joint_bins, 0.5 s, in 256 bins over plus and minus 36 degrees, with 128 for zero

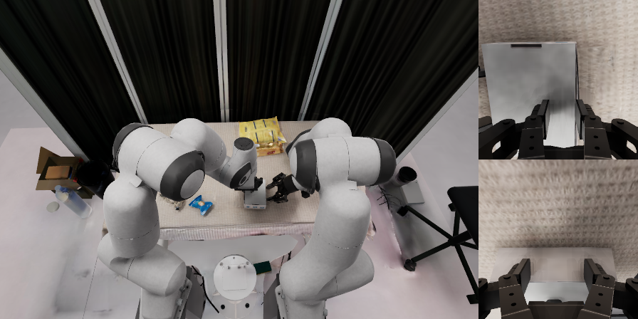R joints 16 18 -15 -146 74 131 -22, 394 -136 40, -3 67 -74, -100 -3 1, 52. L joints -22 16 -13 -142 -3 160 102, 396 -36 62, 0 -9 -100, -2 100 -9, 26. Camera -170 -10 1108, 57 2 -82, 6 -100 2

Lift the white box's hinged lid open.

128 128 128 128 128 128 128 157 129 119 126 128 125 119 129 76
